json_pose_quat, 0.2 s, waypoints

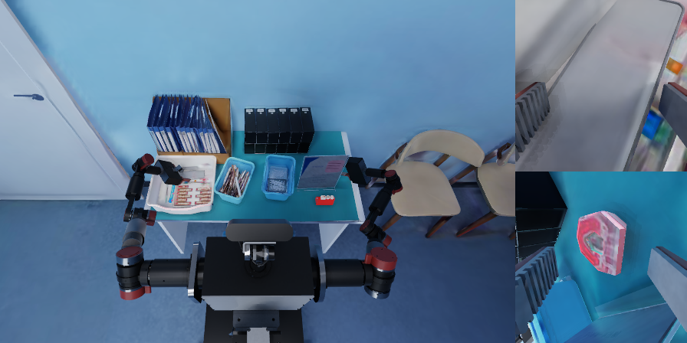R 617 -453 99, 53 52 -67, -46 -49 -74, 58. L 616 387 23, 32 -55 -77, -82 -57 6, 70. Camera -188 18 1359, 53 -2 -85, -1 -100 2
{"right": {"position": [0.617, -0.453, 0.099], "rotation": [0.372, -0.847, 0.342, -0.163], "gripper": 0.058}, "left": {"position": [0.616, 0.387, 0.023], "rotation": [0.183, 0.839, -0.426, 0.286], "gripper": 0.070}}

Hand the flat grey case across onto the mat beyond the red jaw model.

{"right": {"position": [0.537, -0.512, 0.139], "rotation": [0.333, -0.859, 0.302, -0.243]}, "left": {"position": [0.616, 0.387, 0.021], "rotation": [0.183, 0.838, -0.426, 0.287]}}
